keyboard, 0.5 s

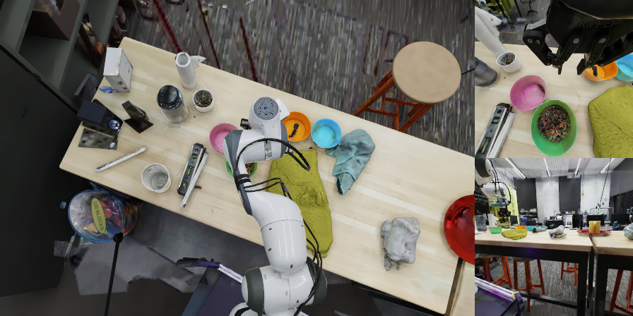R 79 1344 421, 0 99 12, 97 3 -22, 41. Camera 1472, 0 97 23, 100 0 0

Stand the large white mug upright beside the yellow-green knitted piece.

> a124 r21 s55 k2 q5 j2
